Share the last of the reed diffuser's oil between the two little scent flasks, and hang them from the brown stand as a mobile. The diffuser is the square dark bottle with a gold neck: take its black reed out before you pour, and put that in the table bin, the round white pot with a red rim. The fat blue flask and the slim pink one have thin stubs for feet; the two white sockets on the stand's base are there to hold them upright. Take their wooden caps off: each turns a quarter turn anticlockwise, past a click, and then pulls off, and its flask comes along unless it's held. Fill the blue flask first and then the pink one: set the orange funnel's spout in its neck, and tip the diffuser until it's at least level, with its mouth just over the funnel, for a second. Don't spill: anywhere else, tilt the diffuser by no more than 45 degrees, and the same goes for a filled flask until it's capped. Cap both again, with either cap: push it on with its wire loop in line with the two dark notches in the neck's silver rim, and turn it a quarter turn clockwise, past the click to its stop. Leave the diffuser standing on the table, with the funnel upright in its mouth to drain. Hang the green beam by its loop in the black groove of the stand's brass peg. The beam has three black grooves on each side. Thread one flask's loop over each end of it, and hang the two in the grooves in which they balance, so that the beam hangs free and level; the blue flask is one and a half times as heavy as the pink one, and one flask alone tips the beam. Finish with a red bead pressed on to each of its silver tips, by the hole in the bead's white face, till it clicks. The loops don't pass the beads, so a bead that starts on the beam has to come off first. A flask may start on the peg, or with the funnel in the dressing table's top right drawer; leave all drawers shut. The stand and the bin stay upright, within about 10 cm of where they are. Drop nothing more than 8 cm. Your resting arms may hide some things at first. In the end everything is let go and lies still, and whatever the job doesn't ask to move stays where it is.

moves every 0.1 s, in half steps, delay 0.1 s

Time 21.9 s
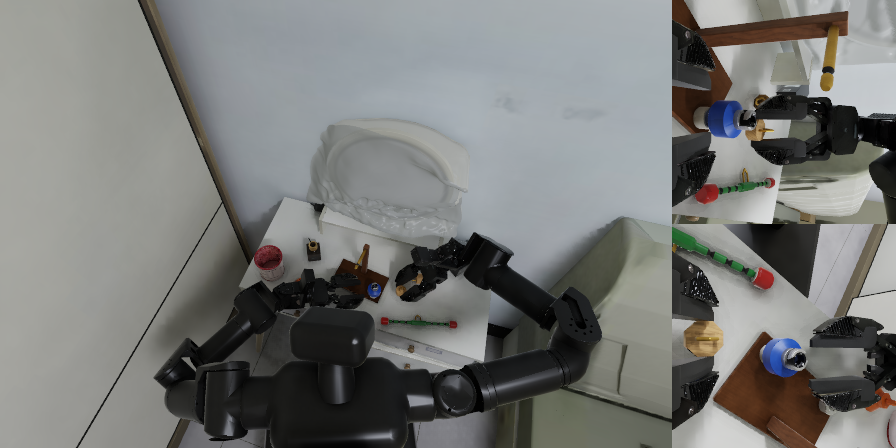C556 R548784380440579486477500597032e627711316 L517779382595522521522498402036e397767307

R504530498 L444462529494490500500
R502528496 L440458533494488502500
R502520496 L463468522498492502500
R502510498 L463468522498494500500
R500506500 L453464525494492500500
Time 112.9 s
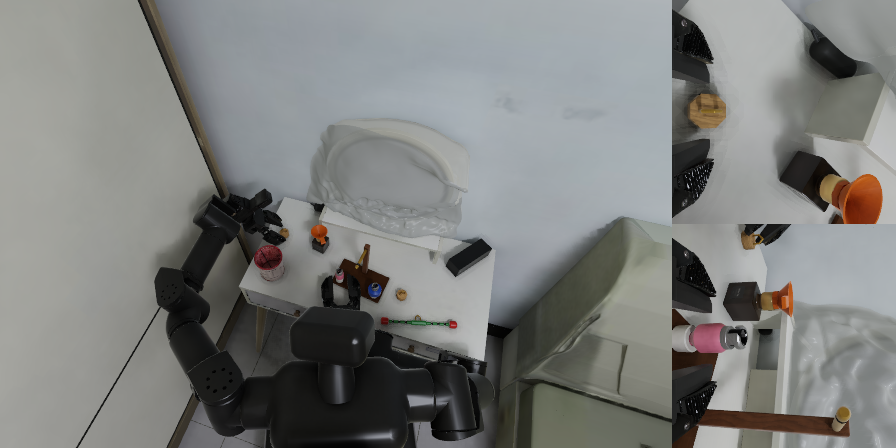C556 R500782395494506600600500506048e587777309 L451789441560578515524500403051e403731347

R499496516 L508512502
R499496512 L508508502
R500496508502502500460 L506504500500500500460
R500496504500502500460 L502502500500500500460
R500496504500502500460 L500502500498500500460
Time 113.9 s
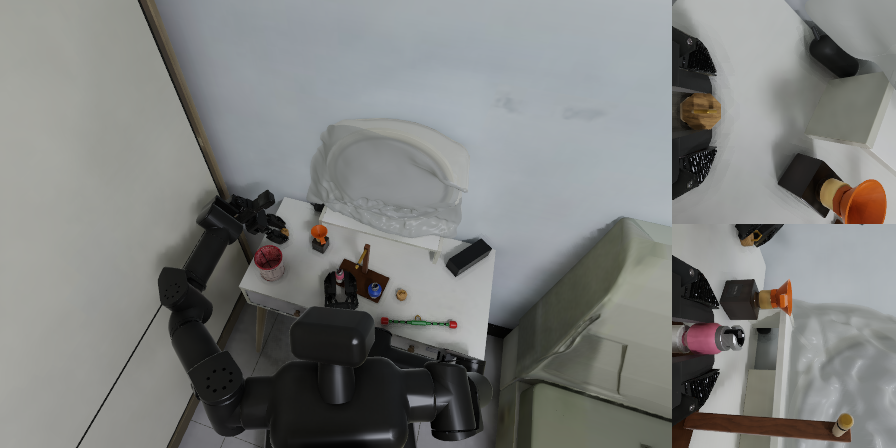C556 R500782397494505600600499506028e586778310 L452791441560579515524500403031e404731347

R500496502
R500496502
R500496502
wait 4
L502472500
L502444500
L523422483502490500490
L542416468502482500490
L557418451502480498490
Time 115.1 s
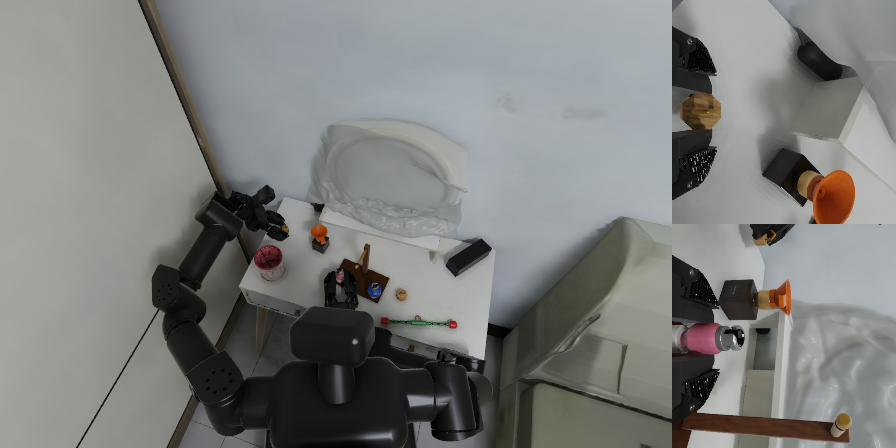C556 R500781398494505600600499506028e586778310 L454781439558579518530499405031e401728346

L559418451504478498490
L557418449502478498490
L559420449502478498490
L561422448502478498490
L565424446502480498490
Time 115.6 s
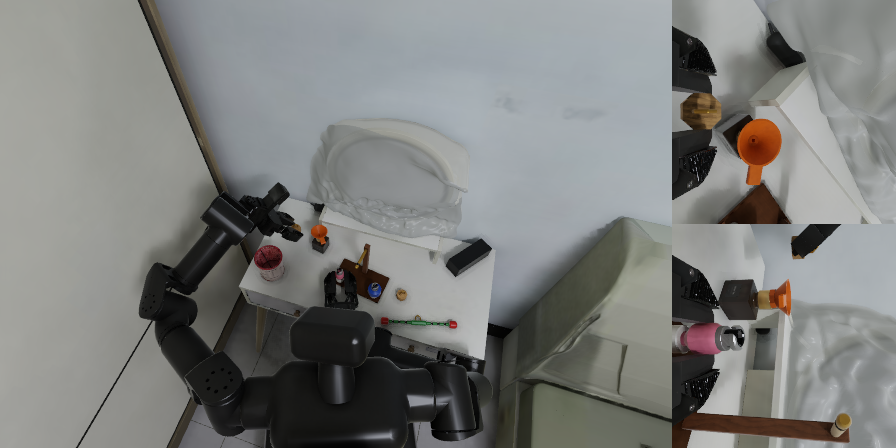C556 R500781398494505600600499506028e586778310 L467763427553579531551500414031e396727343

L565446448504480496490
L561468448502480496490
L544484459500480496490
L551500451500478498490
L559512445500476496490
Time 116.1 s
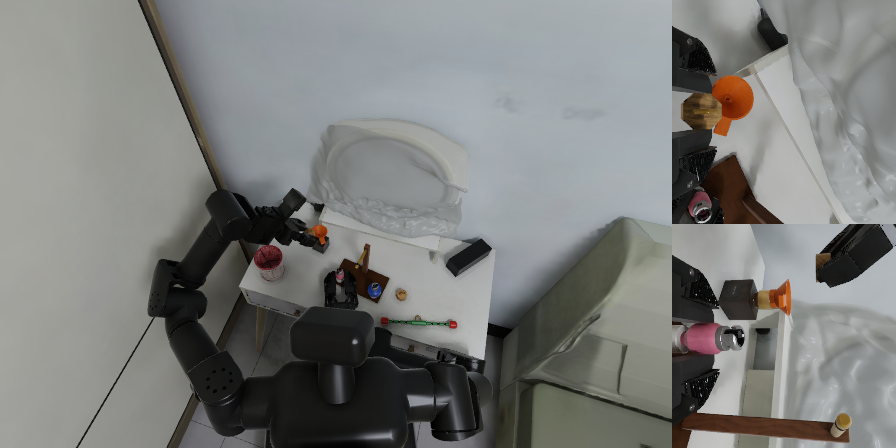C556 R500781398494505600600499506028e586778310 L479755417548578541564502423031e401727346

L561524442498474496490e479496487
L557540437496474498490e479498485
L545544443496480502490
L542536458498484500490
L530522470498490498490
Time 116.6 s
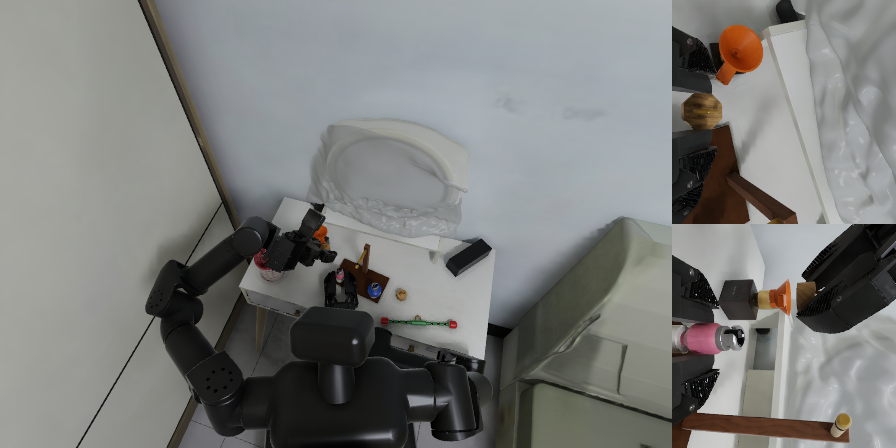C556 R500781398494505600600499506028e586778310 L491761406539577551578501438031e399729344

L527518474498492498490
L525514481500490500490
L527518476500492500490
L523514479500494498490
L517510485500494498490
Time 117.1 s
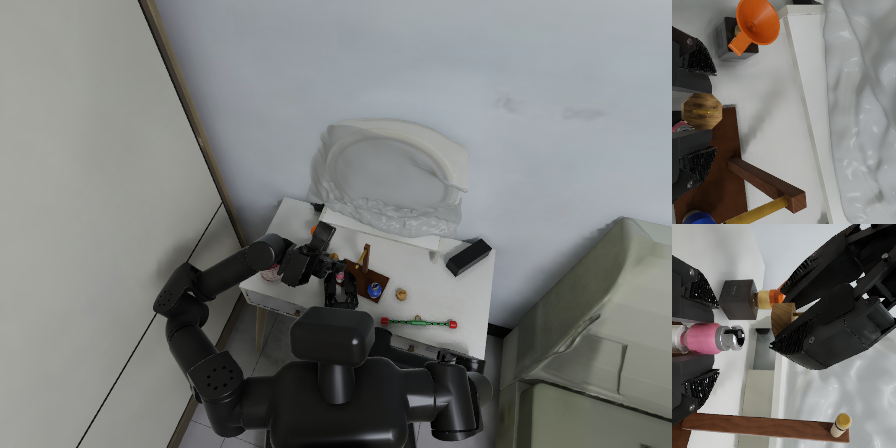C556 R500781398494505600600499506028e586778310 L497765400535577554583501444031e402733345

L515508489
L514508491500496500490e500492504
L512506491e498488504
L510504491502496500490
L510504493
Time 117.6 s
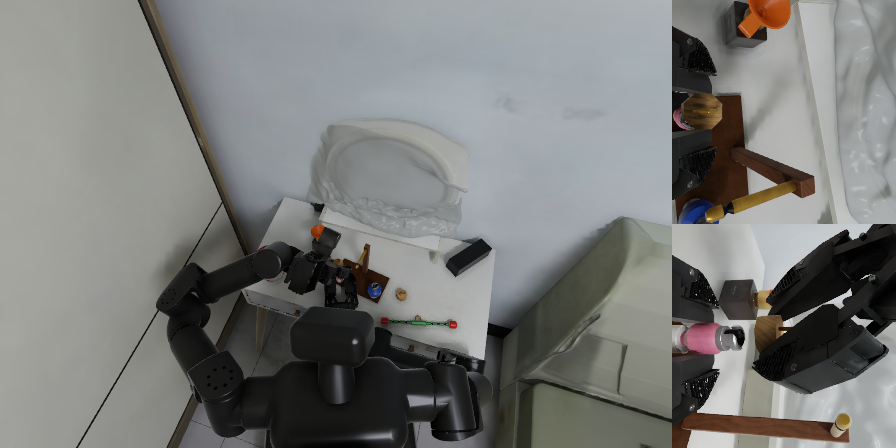C556 R500781398494505600600499506028e586778310 L500767397534577555585500448031e402734345

L508504496
Le498490504
Le498488502
L500496502
hold
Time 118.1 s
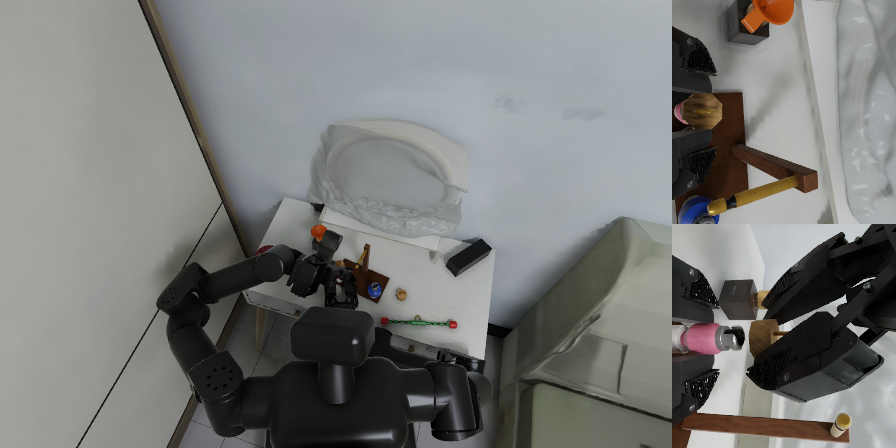C556 R500781398494505600600499506028e586778310 L501768396533576555586500448031e402734345

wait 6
L500506498500498500490
L500510496
L498512496
L498512496
L498514494e488492495
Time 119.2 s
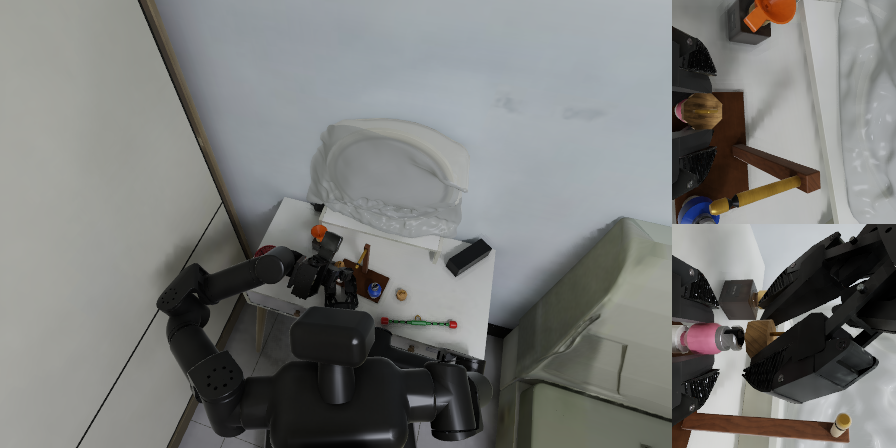C556 R500781398494505600600499506028e586778310 L501769396533576556586500449031e402734345

L500510494500500498490e488488497
L498510500
L498512502
L500512500
L500512500
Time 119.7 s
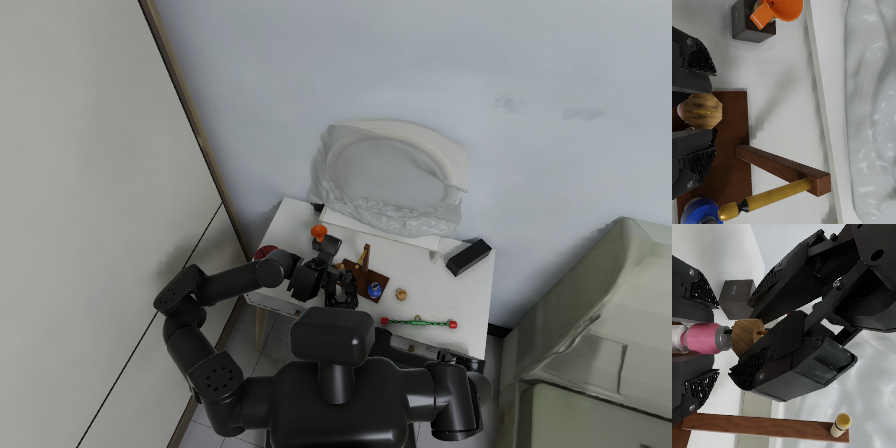C556 R500781398494505600600499506028e586778310 L501771395533576556586500449031e401733344

L500514500
L500512500
L500514500e496492500
L500514500e496492500
L500512500
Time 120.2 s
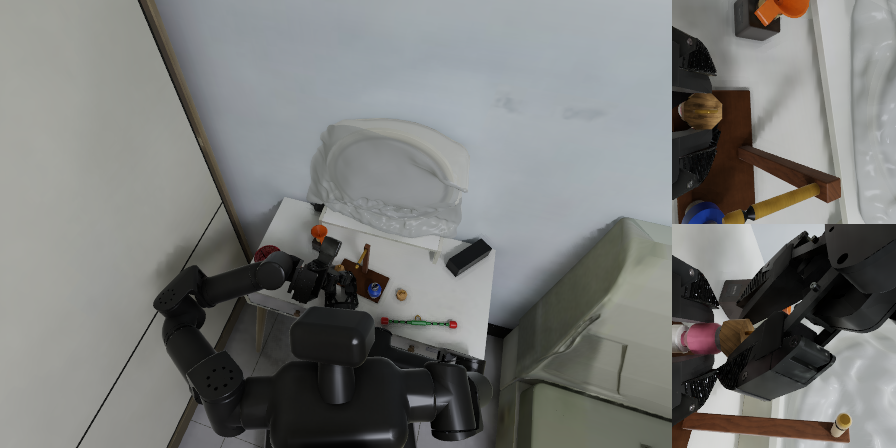C556 R500781398494505600600499506028e586778310 L501774396534576556586499449031e400734343

L500506500
L500504498
L500504498
L500504498
L500504498
L500504498
L500504498
L500504498
L500504500
L500504498500514502490
L502504498500530502490
L500502498500538502490
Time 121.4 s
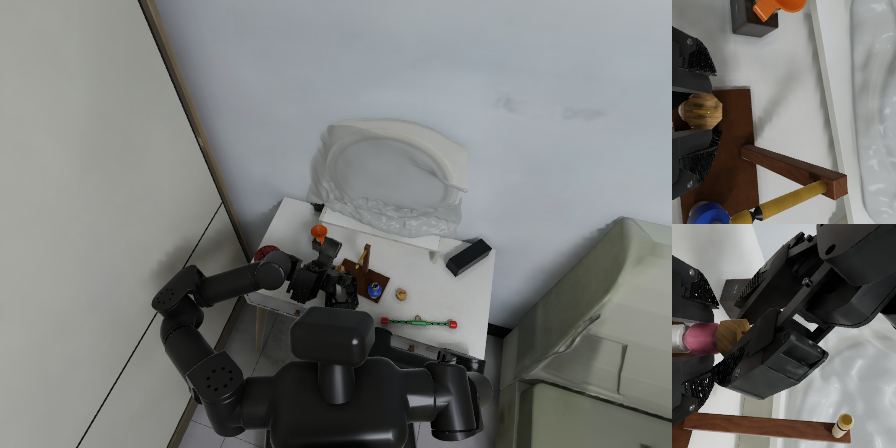C556 R500782398494505600600499506028e586778310 L501775396537575554582500443031e399732343

L498502500500538502490
L498500500500536502490
L498500500500536502490
L498502500500538502490
L498502500500538502490
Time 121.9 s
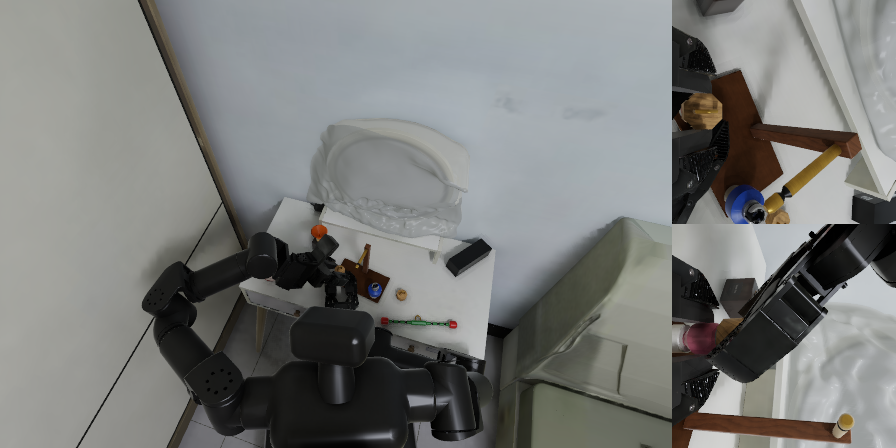C556 R500782398495505600600499506028e587777310 L502775395553575539558501419031e396727342

L498502500500536502490
L498502498500536504490
L498502498500536504490e502494504
L498502498500536502490e502494502
L500502500500536502490
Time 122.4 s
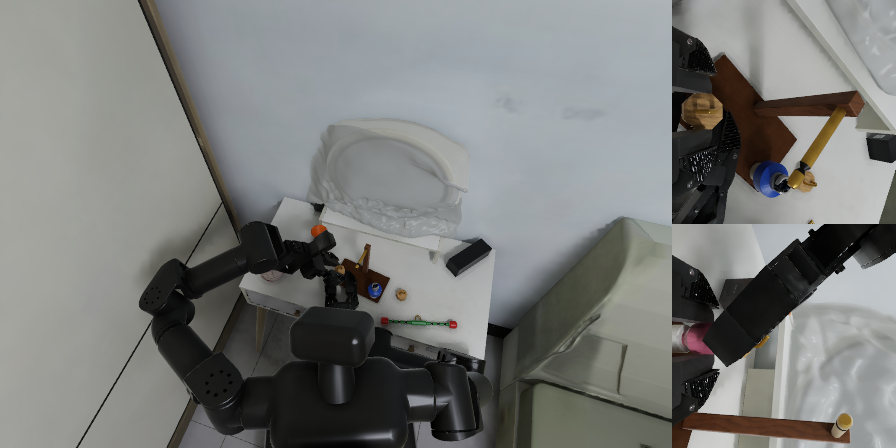C556 R500781398495505600600499506028e587777310 L502775394562576520528502404031e396724343

L498504500500536502490
L498504500500536502490
L498504498500536502490
L498504500502538504490
L500504500502538504490
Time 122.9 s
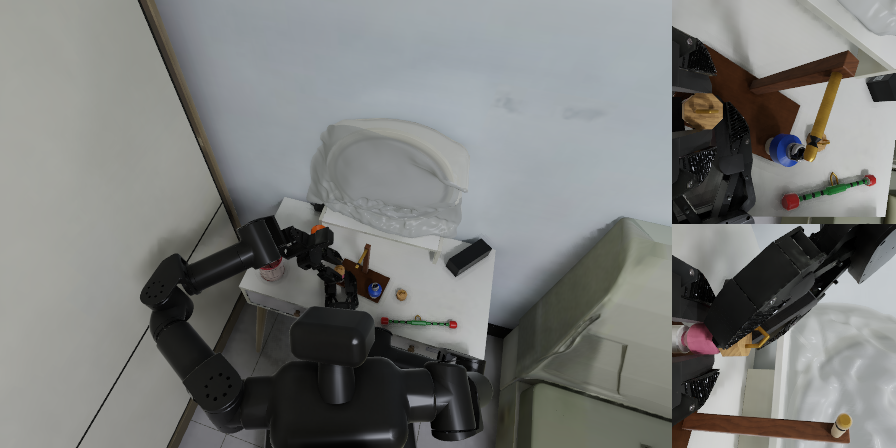C556 R500781398494505600600499506028e586778310 L502775394564577499494503400031e397721345

L500504500500536502490
L500504500500536502490
L500504500500536502490
L500504500500538502490
L500504500500528502490
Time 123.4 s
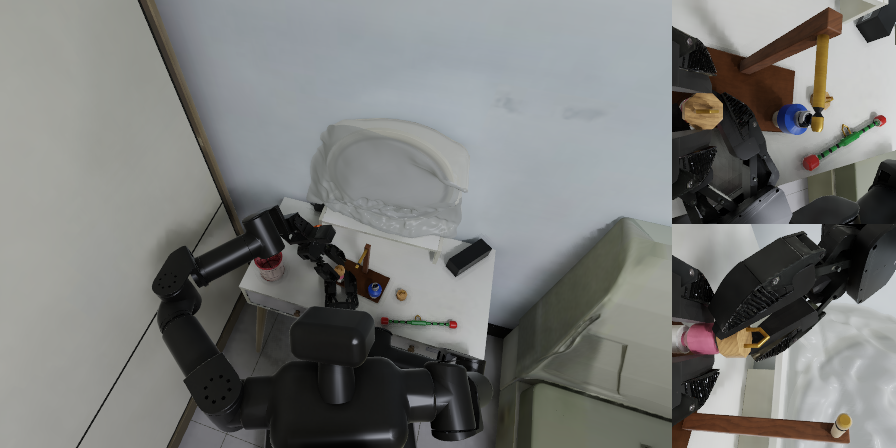C556 R500781398494505600600499506028e586778310 L502775393559578478461504408031e402719349

L500504500500518502490
L500504500500514502490e517512509
L500504500500514502490e519512509
L502504500498514500490
L500504500498514500490
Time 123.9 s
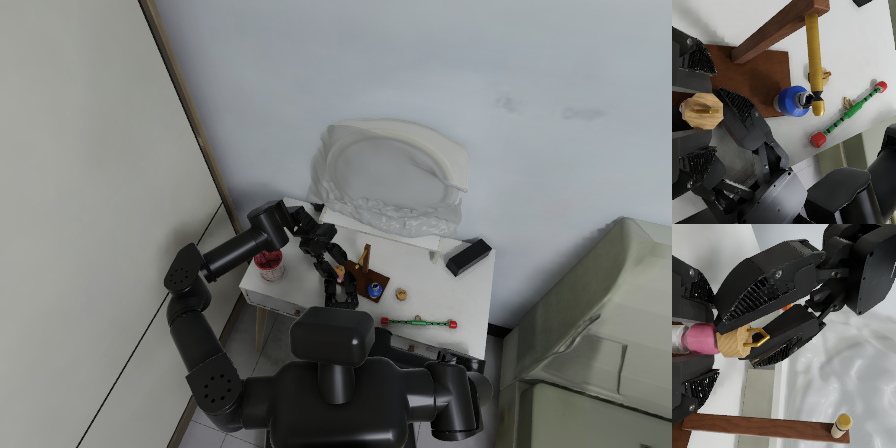C556 R500781398494505600600499506028e586778310 L502775393554578469446503416031e408721352

L500504500500514500490
L500504500500514500490
L500504500500514502490
L500500500500500500490
L500500500500500500490
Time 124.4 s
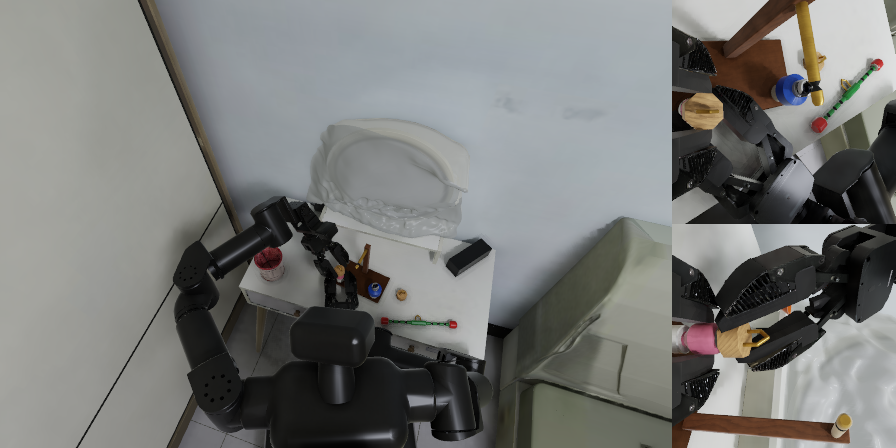C556 R500781398494505600600499506028e586778310 L502775393550578463437503422031e412721354

hold
hold
hold
hold
R500500500500500500516
R500500500500500500516
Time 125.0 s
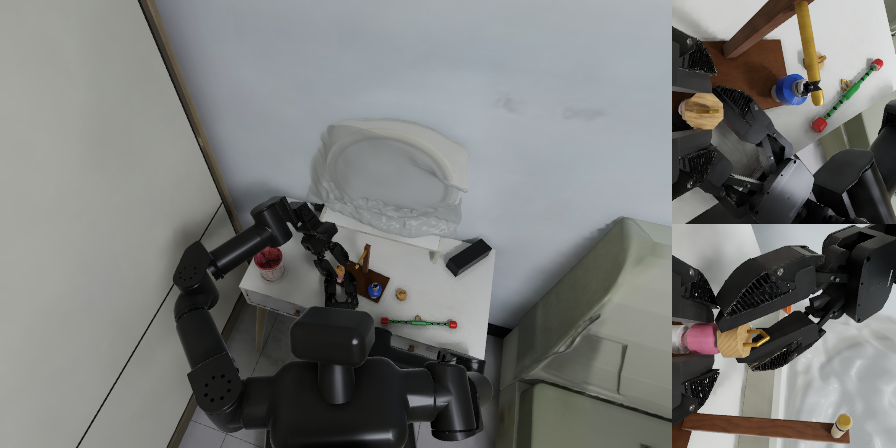C556 R500781398494505600600499506028e586778310 L502775393550578463437503423031e412721354

R500500500500500500514
R502504500500500500507
R502504500
R500504500
R500506500
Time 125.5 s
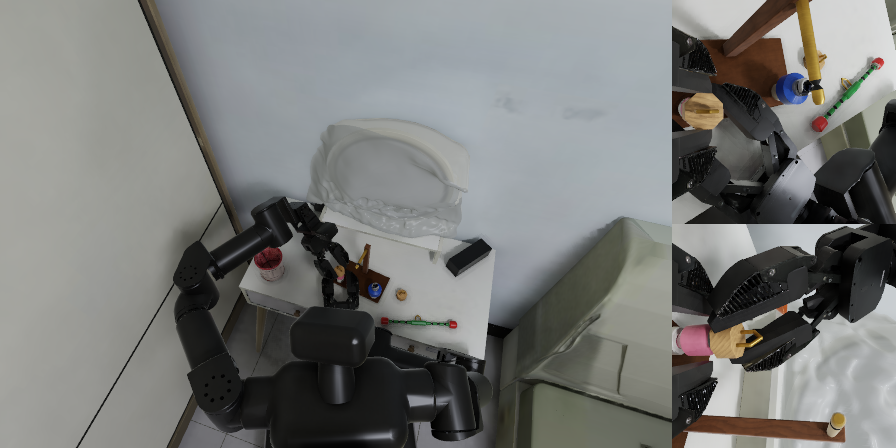C556 R500780398494504600600500506042e587778310 L502775393550578462437503423031e412721354

R502506500
R502506500
R502506500
R502504470 L500500500500500500516
R505502440 L500500500500500500516
R501508448 L500500500500500500514
R504492466492492506508 L500500500500500500508
R511470473491486513508
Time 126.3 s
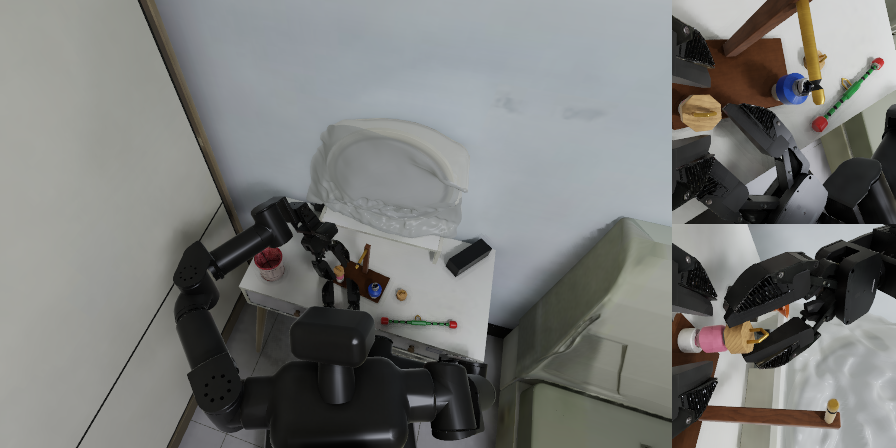C556 R500780390493505600600501507043e589777307 L502775393550578462437503423045e412721354

R515448481487480521507 L485476511
R515440489485476527500e575444518 L469452524
R522436495487476525500e581432523 L476448507502488494515
R522440495489476519500 L489462483501476488515
R526454495487476511500 L497480454499470486512
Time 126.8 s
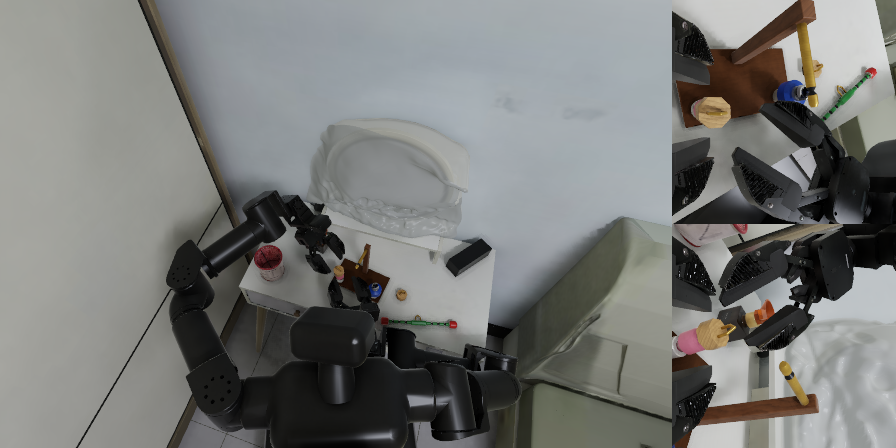C556 R504768386472514595595521525050e606764308 L498768395554577466441505419052e407719351

R532462494486478505500 L503486446499466484506
R540476496488478495500 L505488440499466484500
R544488496487478487500e572370496 L503488440499466484500
R550500497487478479500e562360491 L507490444497468484500
R550504495487478475500 L509494447497468482500
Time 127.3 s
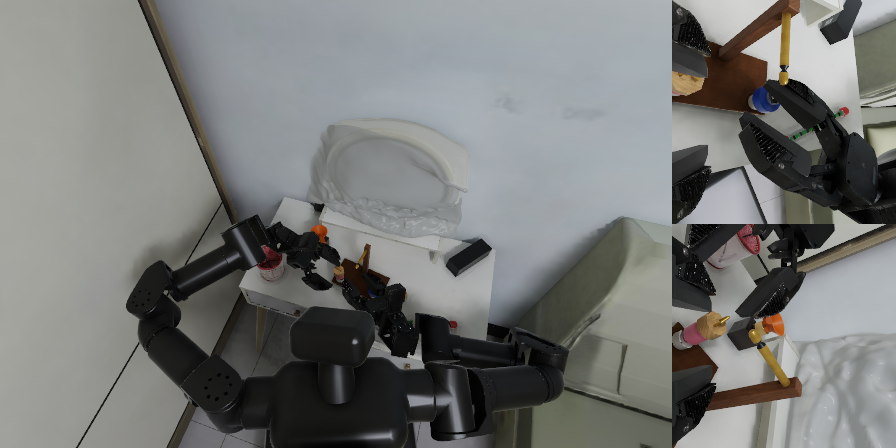C556 R512764384453529584588524541050e624738307 L499764383572568486471511405061e389721337

R552510495486478473500 L516502457499468482500
R554508497488476473500 L518510463497468482500
R556510499488476473500 L526516472497468480500
R558512503486478471500 L529522480497468480500
R558512503486480471500 L537528488497470478500
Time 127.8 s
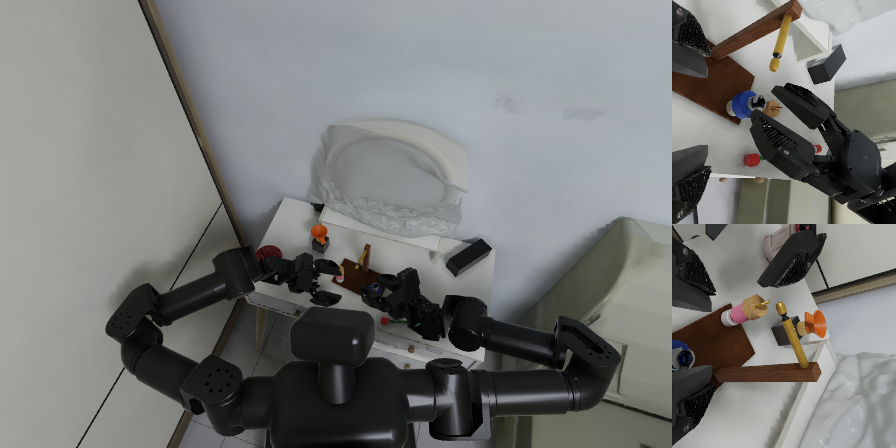C556 R524768381445551566581512558050e631710300 L504765376583554510503513401061e380725325

R556508505488478473500 L542532494497470478500
R558510503486478473500 L544538494495470478500
R560510505486480473500 L548538491495472476500e515566485
R556508505487480475500 L548538491495470476500e523574485
R554510503485478475500 L548536493495470476500
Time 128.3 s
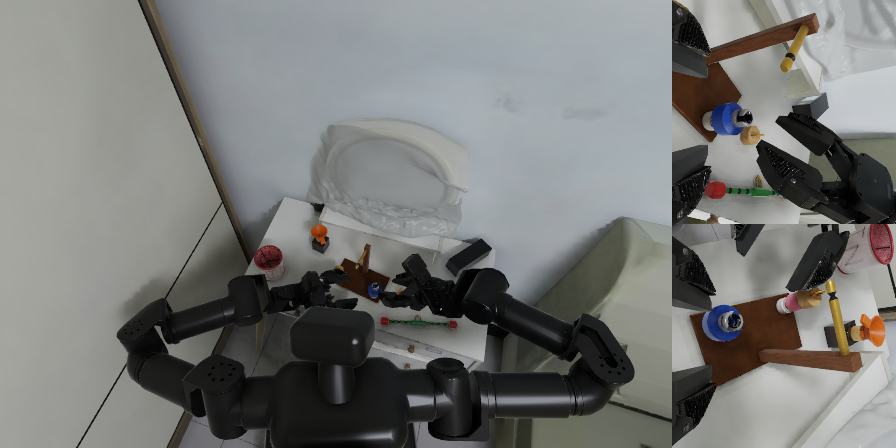C556 R537772379448572545568503573050e631706300 L514773378586538535534509406061e382737321

R554510503487478475500 L548534493497470476500
R552508503487480477500 L544536496497472478500
R532504502491488484500 L528528492495484486500
R520510505498496494500 L512514491496496496500
R518520501
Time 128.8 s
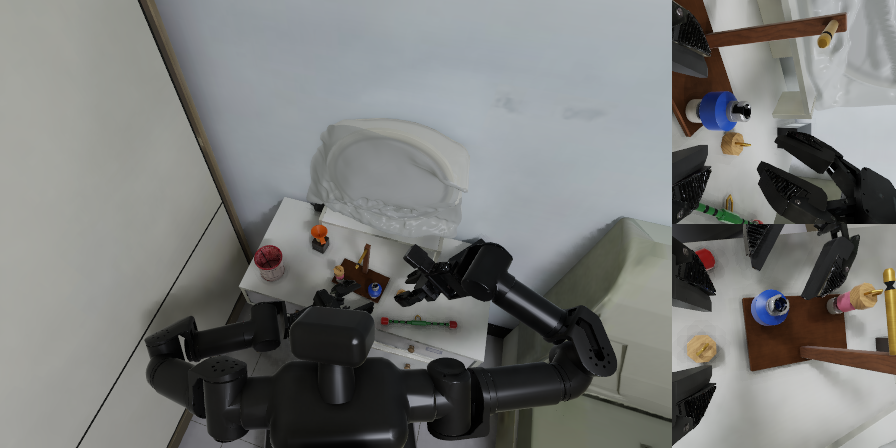C556 R548775379456585529555500583050e630714308 L523780377582525552553500415061e389752318

R520530495496500496500
R514528491
R510522493
R512518495
R510518493498498498500
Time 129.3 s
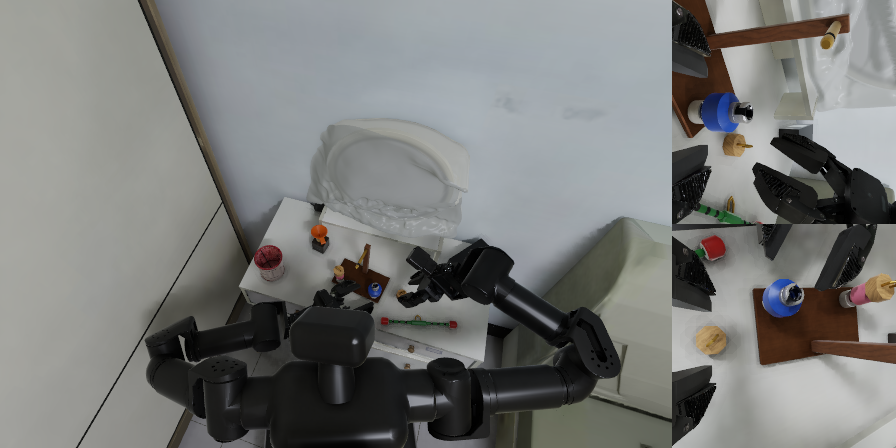C556 R551779379457586529555499584050e630712306 L523780378582525552554500416061e389752318

R510516495
R508516494
R510516495
R506512494
R504506496
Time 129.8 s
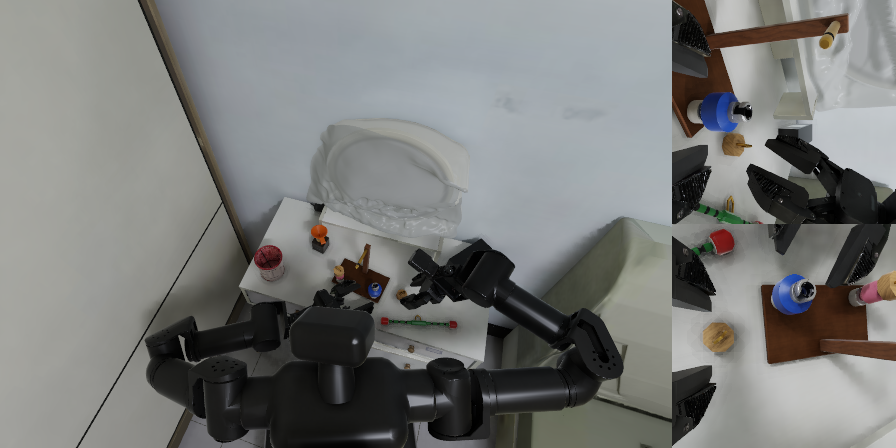C556 R553782379457586528554499584050e631711305 L523780378582525552554500416061e389752318

R502504496
R502504496
R502504496
R502504498
R502504498
R502504498
R502504498
R502504498
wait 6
R496514504 L515502509
R490526507498500500500 L527506515
R488528507 L527508519502498498500
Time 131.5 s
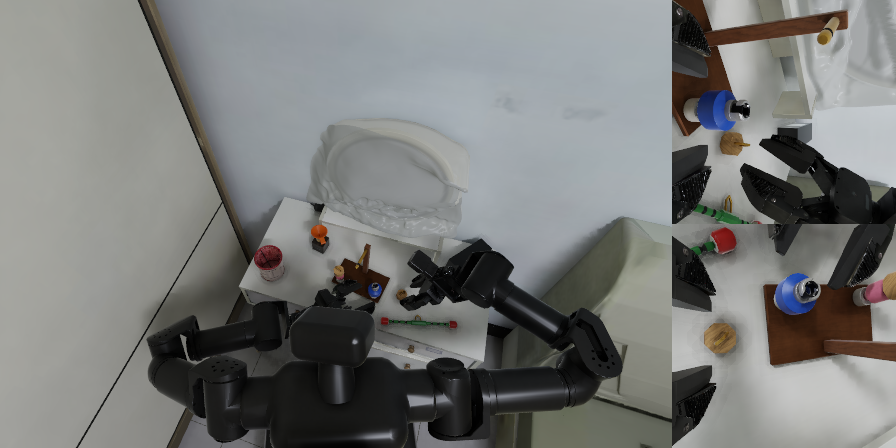C556 R552784379458586527554500584051e631712305 L525780378582525552553500415061e390753319

R492520506 L517508515
R496516506 L513508511
R496514504 L512508507
R494512504 L512508507
R494512506 L510508507
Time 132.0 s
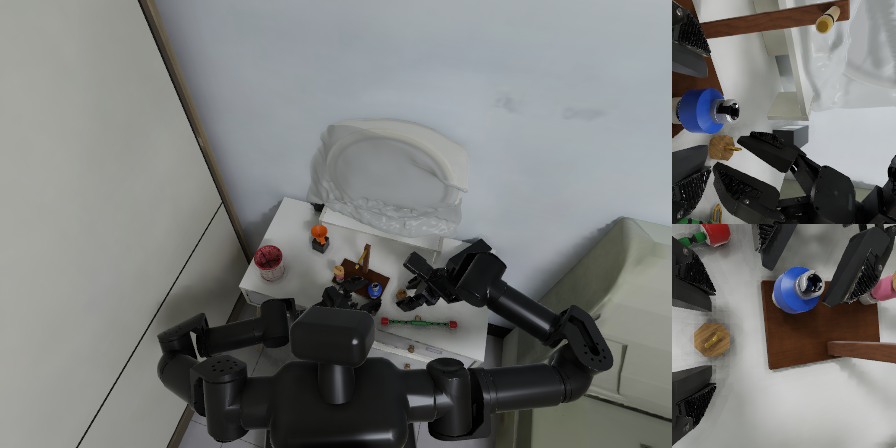C556 R550789380458587527554501584051e630716308 L530780381582524553554500416061e395756322

R496512506 L508508508
R496512504 L508508508
R498508502 L506506506
R500504502500498498460 L502506504500500502460
R502500502500498498460 L500506502500500502460
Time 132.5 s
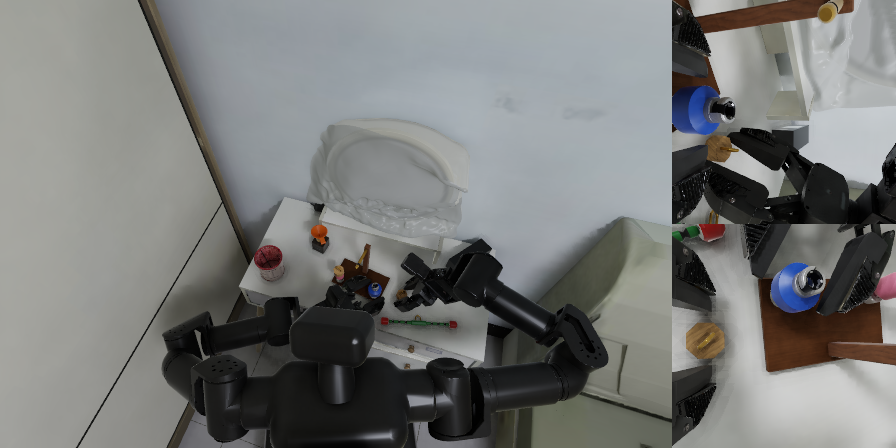C556 R549791380458587526554501584047e629719310 L532781383582524553554500416059e397757324

R500498502500500500460 L500504502500500502460
R500498502500500500470 L500504502500500500460
R500498502502500500470 L498504500500500500460
R500498502502500500470 L498504500498500500460
hold
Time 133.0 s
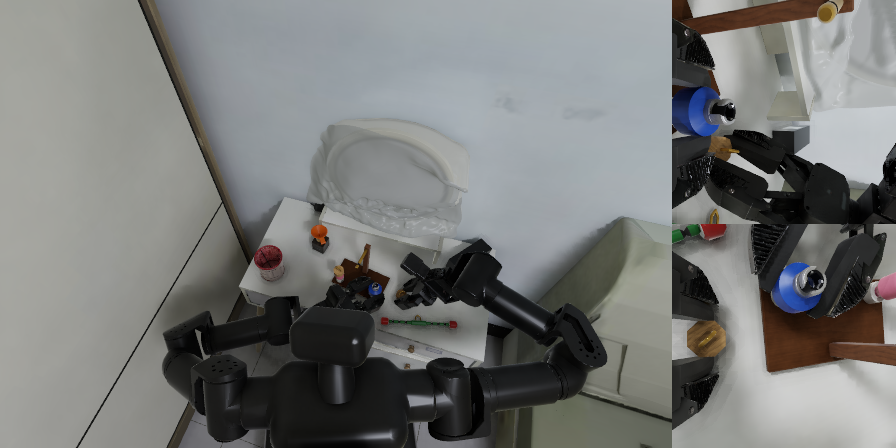C556 R549791380458587526553500585032e629719310 L532781383582524553554500416041e398757324

hold
L500504500
L500504500
hold
L498504500
L498504500
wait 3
R498468502
R496436500
R470406510504498502490
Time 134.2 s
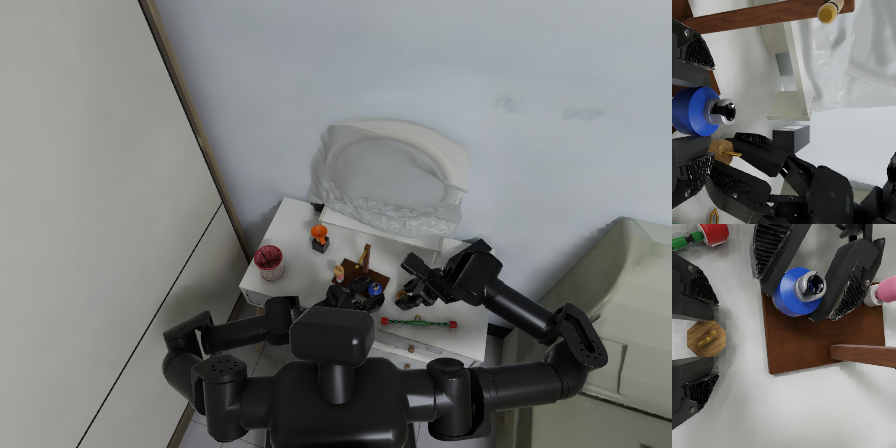C556 R549788379458587525554501584032e628719312 L532781383582524552554500416041e398757324

R449398511504494500490
R435406514504490502490
R433416518504486502490e461482584
R449454511502486500490e473472556
R466486508502488500490
